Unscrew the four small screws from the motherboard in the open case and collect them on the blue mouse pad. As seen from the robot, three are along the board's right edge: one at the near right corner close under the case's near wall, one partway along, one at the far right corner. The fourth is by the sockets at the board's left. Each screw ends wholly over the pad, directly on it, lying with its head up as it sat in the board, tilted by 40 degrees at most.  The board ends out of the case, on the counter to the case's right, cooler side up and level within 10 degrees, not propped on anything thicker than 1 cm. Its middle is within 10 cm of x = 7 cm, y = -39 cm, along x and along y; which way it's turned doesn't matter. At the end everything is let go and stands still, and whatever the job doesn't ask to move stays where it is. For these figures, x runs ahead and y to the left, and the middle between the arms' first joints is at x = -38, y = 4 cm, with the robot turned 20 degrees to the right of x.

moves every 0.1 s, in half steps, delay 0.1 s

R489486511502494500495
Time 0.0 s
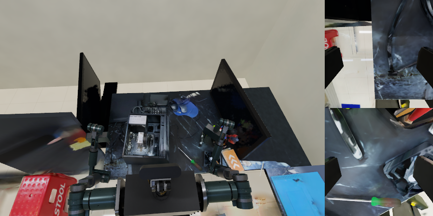C556 R593823390496600498576501435080e586807331 L384819382500600504600499507080e384805318

R479470521504488498495
R468452534506480498488
R457438545508472499489
R453432551510472497486
R453432551510472497488
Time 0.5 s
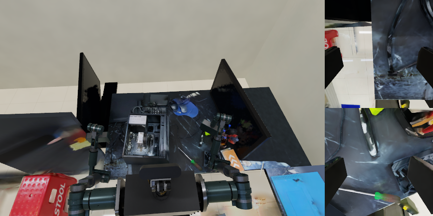C556 R585812398498600501586503449064e585801339 L384819382501600504600499507080e384805318

R453434547508472499486
R453434547508472499488
R455434549510472497486e499450548
R455432549510472497488e497446548
R455434547508472497486
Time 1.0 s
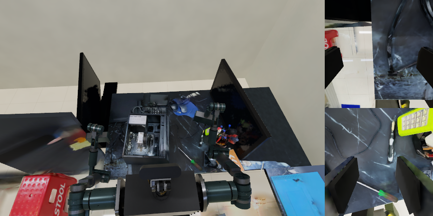C556 R573795412498600508596504473039e583788352 L384819382501600504600499507080e384805318

R455434547508474499488
R461444540508478499490
R468454530506482498492
R477470521504488498494
R485478513504492500500
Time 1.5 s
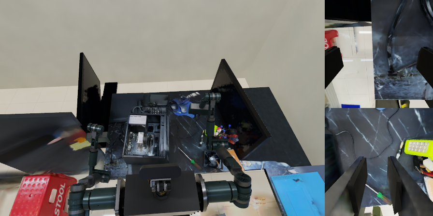C556 R563781422498599513600503494020e580776361 L384819382501600504600499507080e384805318

R492490505
R496496502
R498500500
R500500498
hold
R486498501502494498500e498496502
R452492501502480498500e490490503
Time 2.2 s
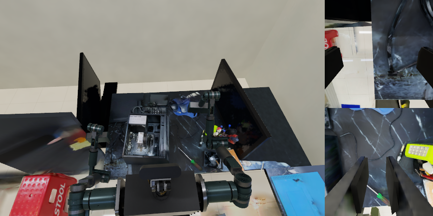C556 R561779424497599515600503497018e579773362 L384819382501600504600499507080e384805318

R408488500504460498500e482482505
R368484492508444499500e474474506
R341484476508432499500e468468506
R323490455506424496500e464462506
R320498432504422492500e462456506
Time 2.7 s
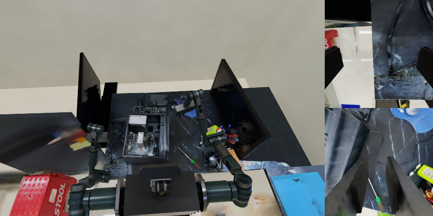C556 R528776420490598517589501545018e573767363 L384819382501600504600499507080e384805318

R325510411503420492500e462452504
R344524396499422490500e462454502
R369534391497430488500e462452500
R396544395495438488500e468454500
R426546407495448486500e472456498
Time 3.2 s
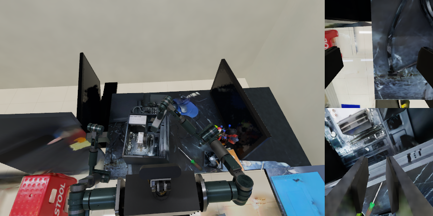C556 R486782395488599507537498593018e563755364 L384819382501600504600499507080e384805318

R453544423495460486500e476460498
R468540438495470490500e480468497
R482530461497480492500e486478497
R493518480498488494500e492486497
R499506492e496494500
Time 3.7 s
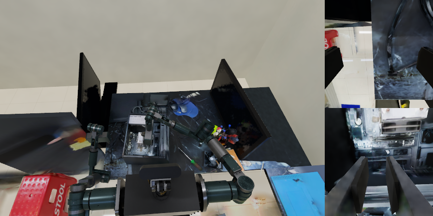C556 R475792378496600500507501600018e558746364 L384819382501600504600499507080e384805318

hold
hold
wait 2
R498528502e502514498
R496600504500502500500e509550491
R500676494e517588481
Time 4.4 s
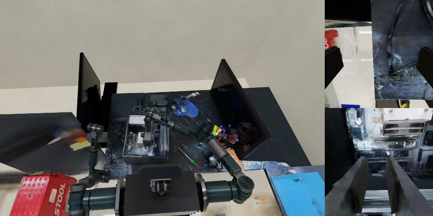C556 R474797378496600500506500600018e558748363 L384819382501600504600499507080e384805318

R508712476e520606471
R510698463498498498500e518598467
R510630465e512562475
R507550480e507524490
R502508496
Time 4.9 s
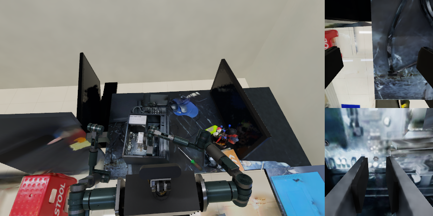C556 R475840373497600500506500600018e561769357 L384819382501600504600499507080e384805318

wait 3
R500502498
R500504498
R498504500
R498506500
R500506498
R500504500
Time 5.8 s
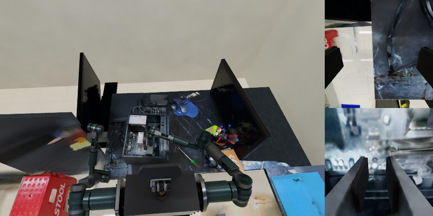C556 R475841373497600500506500600018e561769357 L384819382501600504600499507080e384805318

R500506500
R498506498
hold
R500504500
R500504500
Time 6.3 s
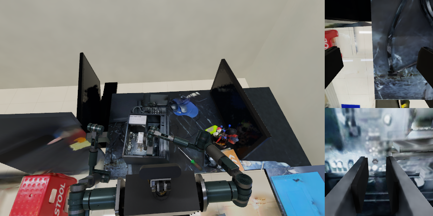C556 R475842373497600500506500600018e561770356 L384819382501600504600499507080e384805318

R500504500
R500506500
R500506498
R500506498
R500504500
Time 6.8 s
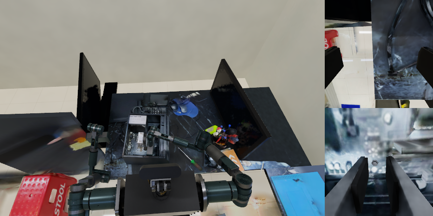C556 R475843373497600500506500600018e561770356 L384819382501600504600499507080e384805318

R500504500
R500506500
R500506498
R500500500
R500500500
R500500498
R500498500
R502498500
R500500498500516500500
R498500496500534500500
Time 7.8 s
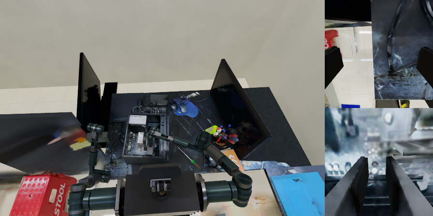C556 R475844373497600500509500600018e561770356 L384819382501600504600499507080e384805318

R498500494500536500495
R498500494500536500495
R500500496500520500492
R500500498500502500492
R500500500500500500495
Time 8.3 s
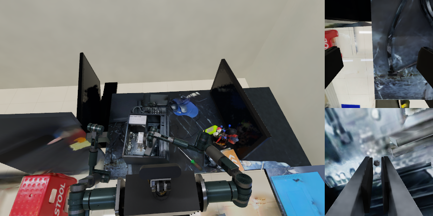C556 R475844372497600501535500594007e561772355 L384819382501600504600499507080e384805318

R500502500500500500495
hold
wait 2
R500500500500482500504
R500500500500466500500
R500500502500464500500
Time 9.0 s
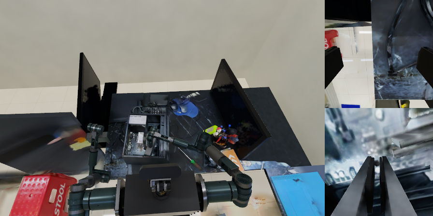C556 R475844372497600501525500597005e561772355 L384819382501600504600499507080e384805318

R500500502500462500500
R500500502500462500500
R500500502500464500500
R500500500500480500514
R500500500500496500509
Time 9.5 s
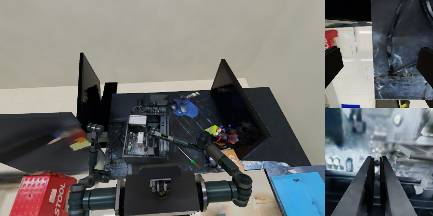C556 R475844373497600500492500600009e561770356 L384819382501600504600499507080e384805318

hold
hold
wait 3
R502500500500518500500
R500500500500534500500
R500500498500536500500
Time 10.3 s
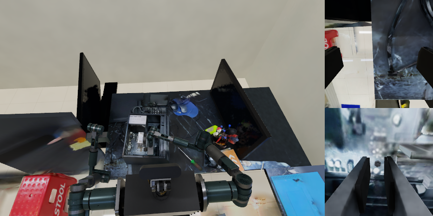C556 R475844373497600500500500600014e561770356 L384819382501600504600499507080e384805318

R500500498500536500500
R498500498500538500500
R498500498500538500500
R500500498500520500495
R500500500500504500495
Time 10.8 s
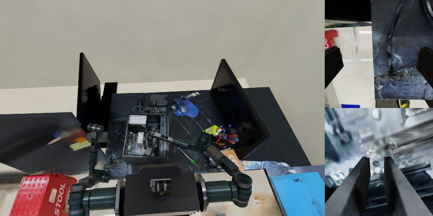C556 R475844372497600501534500594013e561772355 L384819382501600504600499507080e384805318

R500500500500500500494
R500500500500500500495
hold
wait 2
R500500500500482500504
R500500500500466500500
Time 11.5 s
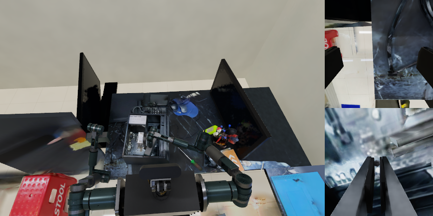C556 R475844372497600501532500595005e561772355 L384819382501600504600499507080e384805318

R500500502500462500500
R500500502500462500500
R502500502500464500500
R500500502500464500500
R500500502500480500514
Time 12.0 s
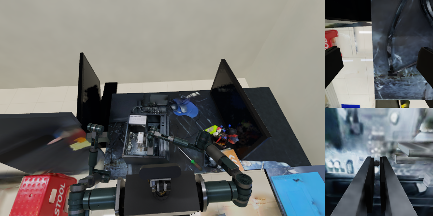C556 R475844373497600500496500600005e561770356 L384819382501600504600499507080e384805318

R500500500500496500509
hold
hold
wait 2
R500500498500516500500
R500500498500534500500
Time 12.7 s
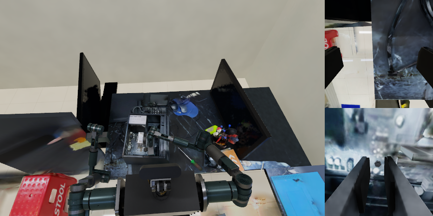C556 R475844373497600500493500600015e561770356 L384819382501600504600499507080e384805318

R500500498500538500500
R500500498500538500500
R500500498500536500500
R500500500500536500500
R498500500500520500495
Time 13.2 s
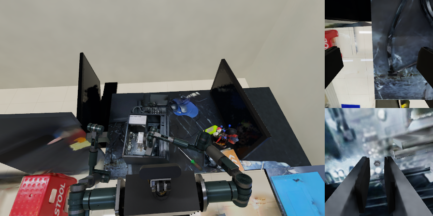C556 R475844372497600501529500596015e561771355 L384819382501600504600499507080e384805318

R498500498500504500495
R500500498500500502494
R500500500500500502494
R500500500500500500495
hold
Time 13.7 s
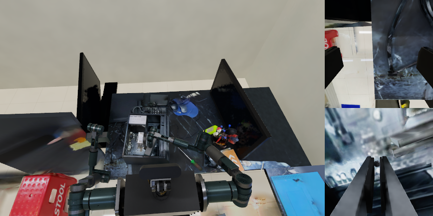C556 R475844372497600501534500594005e562772355 L384819382501600504600499507080e384805318

hold
R500500500500484500504
R500500502500466500500
R500500502500462500500
R500500502500462500500
R502500502500462500500
R502500502500464500500
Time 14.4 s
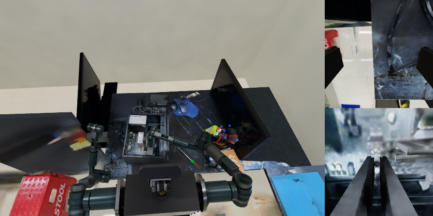C556 R475844373496600500503500600005e562770356 L384819382501600504600499507080e384805318

R500498500500480500500
hold
R500494500500506500500
R500492500500512498500
R500494500500508500500
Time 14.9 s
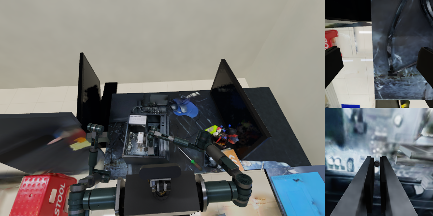C556 R475844373497600500494500600005e562770357 L384819382501600504600499507080e384805318

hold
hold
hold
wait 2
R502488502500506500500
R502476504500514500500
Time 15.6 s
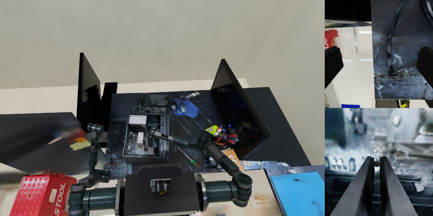C556 R475843372497600500497500600005e562769357 L384819382501600504600499507080e384805318

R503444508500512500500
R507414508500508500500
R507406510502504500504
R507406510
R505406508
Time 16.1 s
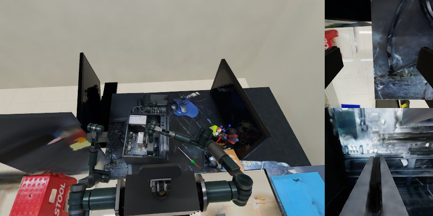C556 R477824374497600499505501600000e563763360 L384819382501600504600499507080e384805318

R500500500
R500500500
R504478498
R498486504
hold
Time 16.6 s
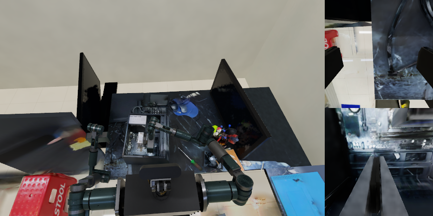C556 R477816375497600500505500600000e563759362 L384819382501600504600499507080e384805318

hold
R496512498500500500516
R490522495500500502516
R488526493
R494514496
R494514496498500502500
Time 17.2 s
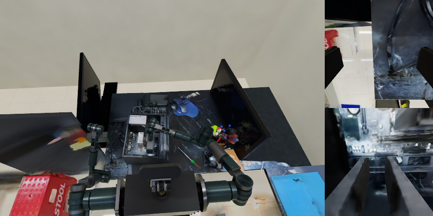C556 R476820374496600500505500600016e562761361 L384819382501600504600499507080e384805318

R492522496
R492526496500500502500
R490526493500500504500
R490526493
R490526495500500502500
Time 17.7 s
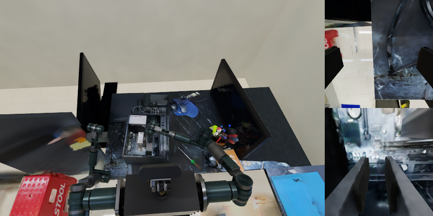C556 R474825373493600500505501600016e562764360 L384819382501600504600499507080e384805318

R494514496
R498514498
R498520500
R498520498
R498518498
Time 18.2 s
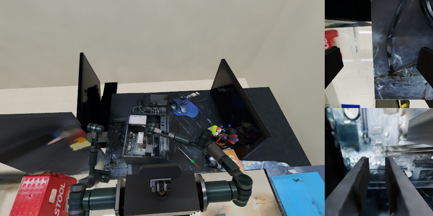C556 R472831372493600500506501600016e562766359 L384819382501600504600499507080e384805318

R498518500
R498516500
R498514498e504498502
R500512498e504498502
R502510500
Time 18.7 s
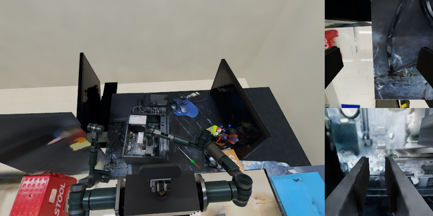C556 R472835371493600499505501600016e561767358 L384819382501600504600499507080e384805318

R498508500
R498508500
R500510500
R500508500
R500506500
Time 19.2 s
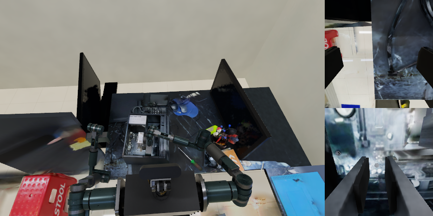C556 R472837372493600500506501600016e561768358 L384819382501600504600499507080e384805318

R500506500
R500506500
R500506500
R500506500
R500504500
